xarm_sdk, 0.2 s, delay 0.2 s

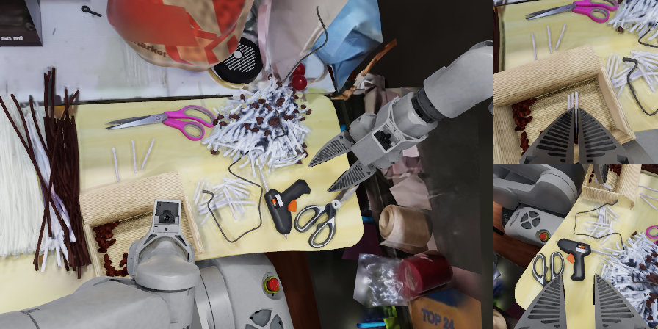R 491 -352 112, -14 32 -94, 93 37 -1, 54. L 454 -12 32, 28 -8 -96, -28 -96 0, 3. Camera 388 38 799, 21 -31 -93, -26 -93 26
right.set_servo_cartesian([490.6, -351.7, 112.2, -179.5, -20.7, 111.6])
right.set_gripper_position(380)
left.set_servo_cartesian([453.7, -12.1, 31.7, 179.8, -17.2, -16.0])
left.set_gripper_position(22)

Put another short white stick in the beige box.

right.set_servo_cartesian([490.7, -351.9, 112.1, -179.4, -20.7, 111.6])
right.set_gripper_position(389)
left.set_servo_cartesian([453.6, -12.6, 31.5, 179.8, -17.2, -16.0])
left.set_gripper_position(120)
